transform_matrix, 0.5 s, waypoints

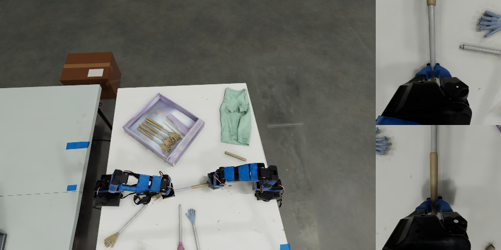R 22 -94 36, 1 18 -98, 98 20 5, 12. L -29 79 41, 0 -6 -100, -98 -19 1, 8. Camera -162 14 911, 47 -1 -88, 0 -100 1
right matrix: -0.209 0.978 0.011 0.022 0.963 0.204 0.176 -0.094 0.170 0.047 -0.984 0.036; gripper: 0.012
left matrix: 0.189 -0.982 -0.003 -0.029 -0.981 -0.189 -0.055 0.079 0.054 0.014 -0.998 0.041; gripper: 0.008

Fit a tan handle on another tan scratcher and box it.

right matrix: -0.210 0.978 0.004 0.015 0.966 0.207 0.156 -0.060 0.151 0.036 -0.988 0.032; gripper: 0.000
left matrix: 0.198 -0.980 -0.005 -0.023 -0.977 -0.197 -0.079 0.053 0.076 0.020 -0.997 0.029; gripper: 0.000
